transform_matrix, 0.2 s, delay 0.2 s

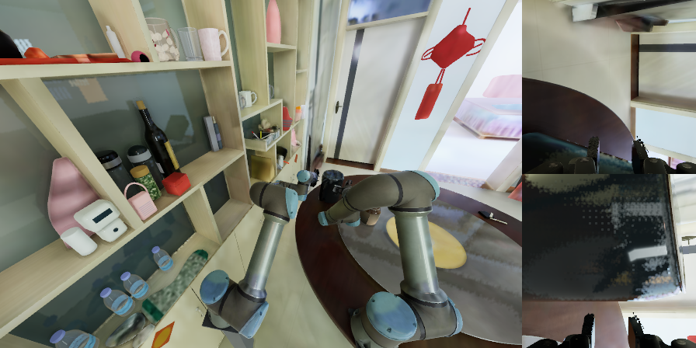R 740 -361 164, 90 -19 -40, 36 -22 91, 31. L 833 -182 168, 73 -42 -54, 50 -21 84, 30. Camera -247 21 915, 82 18 -54, 16 -98 -8
right matrix: 0.257 0.358 0.898 0.740 0.957 -0.223 -0.185 -0.361 0.134 0.907 -0.399 0.164; gripper: 0.031
left matrix: 0.471 0.499 0.727 0.833 0.880 -0.213 -0.424 -0.182 -0.057 0.840 -0.539 0.168; gripper: 0.030

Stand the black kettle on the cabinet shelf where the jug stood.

right matrix: 0.258 0.359 0.897 0.753 0.957 -0.222 -0.187 -0.367 0.132 0.907 -0.401 0.162; gripper: 0.030
left matrix: 0.473 0.500 0.726 0.841 0.879 -0.213 -0.426 -0.194 -0.058 0.840 -0.540 0.165
